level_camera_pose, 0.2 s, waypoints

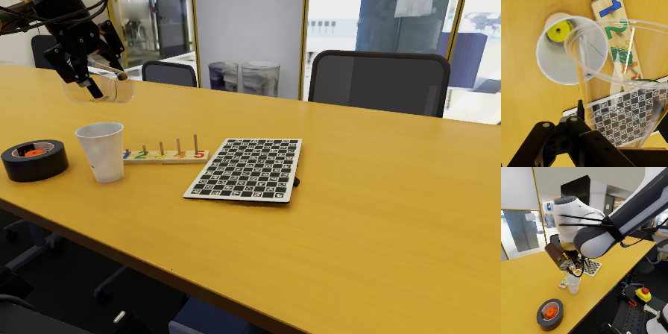R -266 143 639, 35 93 13, 40 -28 87, 68. Camera 332, 0 44 90, 100 1 0
R433536410535593513540472587068

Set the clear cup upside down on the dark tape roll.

R424535414565576501529475593028
